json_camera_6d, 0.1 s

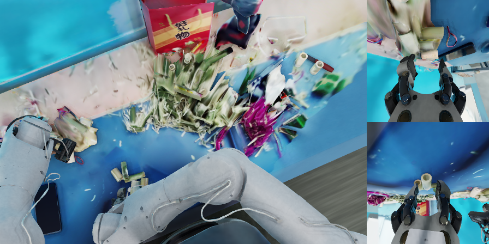R -157 233 1089, 2 -11 99, -100 -7 1, 46. L -473 63 1089, -38 7 92, -36 91 -22, 55. Camera 1148, 0 -24 -97
{"right": {"position": [-0.157, 0.233, 1.089], "rotation": [-0.064, 0.992, 0.106, -0.998, -0.066, 0.011], "gripper": 0.046}, "left": {"position": [-0.473, 0.063, 1.089], "rotation": [0.851, 0.418, 0.317, -0.362, 0.905, -0.221], "gripper": 0.055}}

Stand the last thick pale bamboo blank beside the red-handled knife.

{"right": {"position": [-0.155, 0.236, 1.104], "rotation": [-0.065, 0.992, 0.105, -0.998, -0.067, 0.017], "gripper": 0.046}, "left": {"position": [-0.470, 0.056, 1.055], "rotation": [0.852, 0.415, 0.320, -0.360, 0.907, -0.218], "gripper": 0.056}}
